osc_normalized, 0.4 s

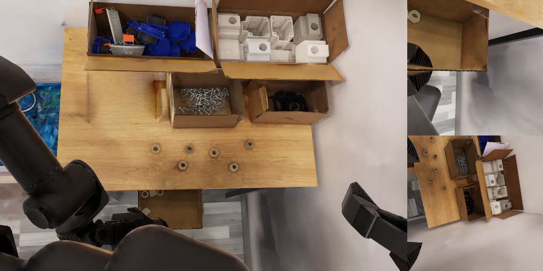R 269 -224 438, 55 10 -83, 16 -99 -1, 94. L 134 6 -58, 22 -61 -76, -94 -34 1, 4. Camera 143 50 865, 26 -7 -96, 30 -94 15

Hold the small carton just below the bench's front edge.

[0.000, 0.000, 0.000, 0.000, 0.000, 0.000, -1.00, -0.013, 0.041, -0.003, 0.000, 0.000, 0.000, 1.00]
